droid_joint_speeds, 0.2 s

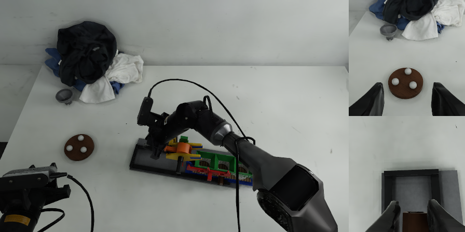R joints 39 124 -108 26 54 -52, 375 102 126, 11 53 -84, 98 -19 0, 20. L joints 7 31 -28 -1 25 0, 233 319 256, 91 13 -40, 12 -99 -4, 38. Camera 18 25 774, 57 0 -82, 0 -100 0

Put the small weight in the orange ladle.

[-0.01, -0.03, 0.06, 0.02, -0.02, -0.03, 0.91, 0.00, 0.00, 0.00, 0.00, 0.00, 0.00, 0.61]
